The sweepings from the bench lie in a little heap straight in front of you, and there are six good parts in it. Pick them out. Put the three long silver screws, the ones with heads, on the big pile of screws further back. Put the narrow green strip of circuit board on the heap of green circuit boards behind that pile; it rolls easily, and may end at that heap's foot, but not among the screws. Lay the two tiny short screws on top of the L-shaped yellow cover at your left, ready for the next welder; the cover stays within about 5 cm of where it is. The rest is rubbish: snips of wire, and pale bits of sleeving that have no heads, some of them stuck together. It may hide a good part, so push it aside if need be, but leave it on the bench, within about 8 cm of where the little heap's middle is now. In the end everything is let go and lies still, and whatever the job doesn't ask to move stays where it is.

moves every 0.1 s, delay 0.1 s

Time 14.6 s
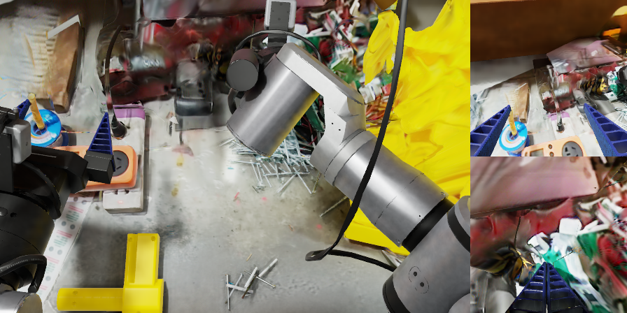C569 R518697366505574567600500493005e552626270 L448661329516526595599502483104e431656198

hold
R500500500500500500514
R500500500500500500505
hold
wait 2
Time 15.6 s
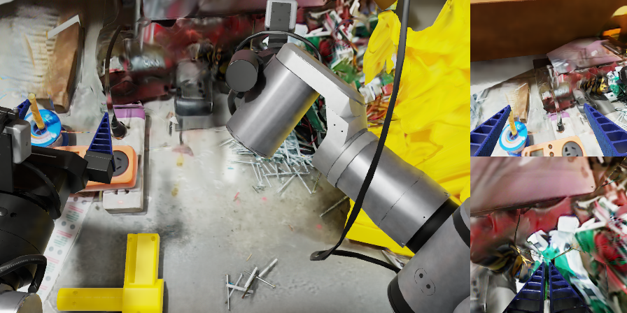C569 R519694363505574567600500492009e555627269 L448661329516526595599502483104e431656198

R499487455490505503500
R497491445487507505510
R497495440485508505510
R497501438485508505506
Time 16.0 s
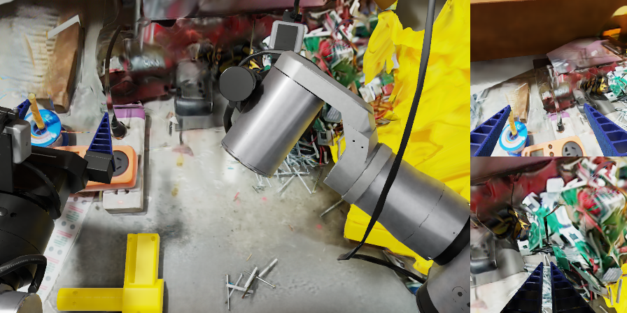C569 R518692343507585553599502483015e561630267 L448661329516526595599502483104e431656198

R497505439485508505500
R497508438484509504500
R497508438484509504500
R497510438484508505500e511509491
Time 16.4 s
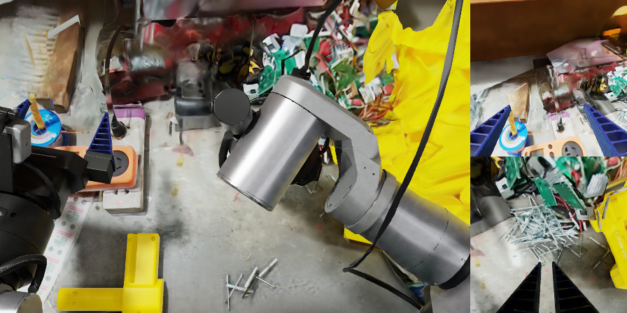C569 R516694317507595530595503469018e564635263 L448661329516526595599502483104e431656198

R497511438484509505500e513508490
R500514446487508503500
R499517451488507503500
R499514464490505503500
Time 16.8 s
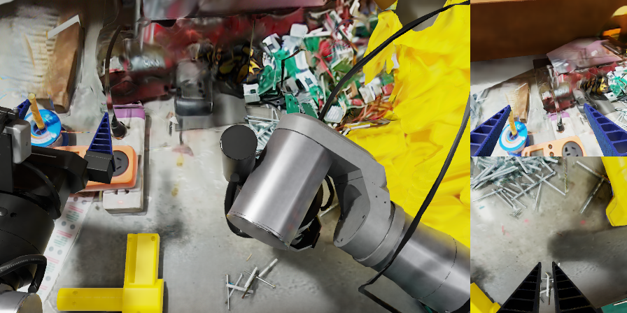C569 R514700292502600508590502456018e567639258 L448661329516526595599502483104e431656198

R499511478494503502500e511497500
R499505491e509493506
hold
hold
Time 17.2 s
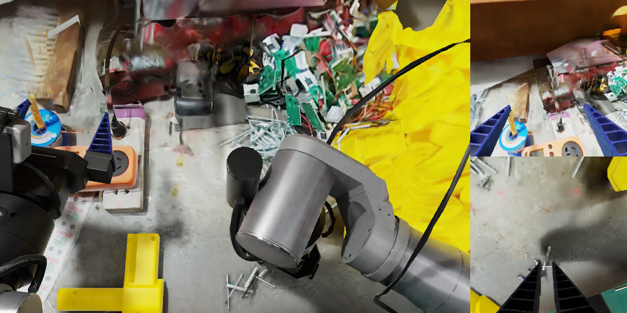C569 R514704283500600500588500453018e570640256 L448661329516526595599502483104e431656198

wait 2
R500502501
R500504501
R501506501
R501505500e508488510
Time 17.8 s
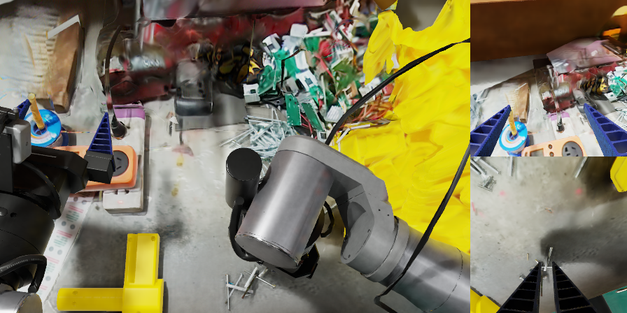C569 R514704284500600501588501453018e570640256 L448661329516526595599502483104e431656198

R501505499e509485513
R503505503
R501506500
R501504500
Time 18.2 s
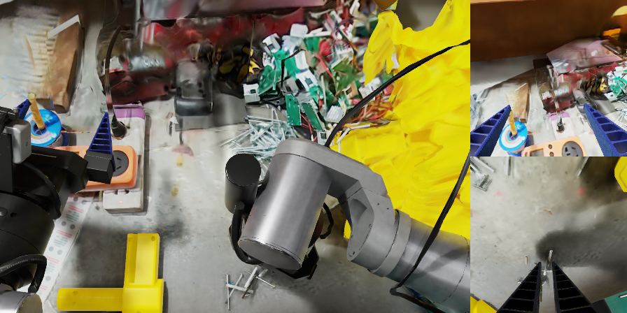C569 R514707284500600501588501453018e573636259 L448661329516526595599502483104e431656198

R501504500e504491507
R500505500e504490508
R502504502
R501504500
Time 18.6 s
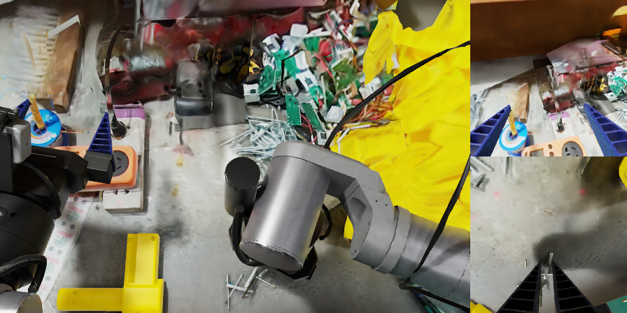C569 R514708284500600501588501453018e573634261 L448661329516526595599502483104e431656198

R501504500
R500500500
hold
R500499500
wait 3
R500500499500500500481
